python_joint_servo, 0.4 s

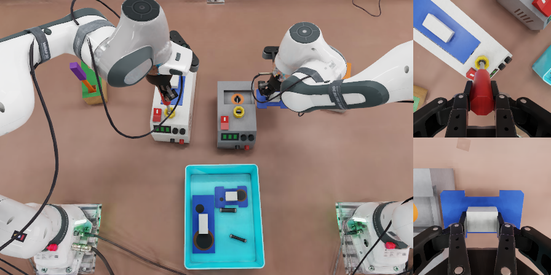R joints 10 12 27 -130 -9 142 46, 423 -199 128, 0 1 -100, -2 -100 -1, 41. L joints -20 -5 -24 -125 -1 121 12, 369 162 270, 0 3 -100, -83 -56 -1, 27. Camera -38 27 1054, 32 1 -95, -1 -100 -1
right.servo_j([0.182, 0.204, 0.467, -2.275, -0.158, 2.471, 0.801])
right.gripper.move(0.041)
left.servo_j([-0.351, -0.082, -0.413, -2.185, -0.020, 2.105, 0.211])
left.gripper.move(0.027)

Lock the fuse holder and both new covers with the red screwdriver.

right.servo_j([0.202, 0.235, 0.461, -2.238, -0.174, 2.457, 0.825])
right.gripper.move(0.001)
left.servo_j([-0.349, -0.077, -0.409, -2.189, -0.024, 2.105, 0.234])
left.gripper.move(0.000)
